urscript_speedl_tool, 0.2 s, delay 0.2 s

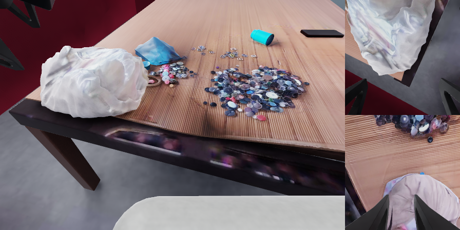R 418 116 347, 0 100 1, 43 -1 90, 30. L -251 118 287, 1 92 40, -1 40 -92, 89. Base. Camera 317, 0 71 70, 100 0 0

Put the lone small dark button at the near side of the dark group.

speedl(in_tool([0.000, 0.000, 0.000, 0.00, 0.00, 0.00]), a=5) # right
rq_move(170) # right
speedl(in_tool([0.000, 0.000, 0.000, 0.00, 0.00, 0.00]), a=5) # left
rq_move(2) # left
set_base([0.047, 0.018, 0.00])
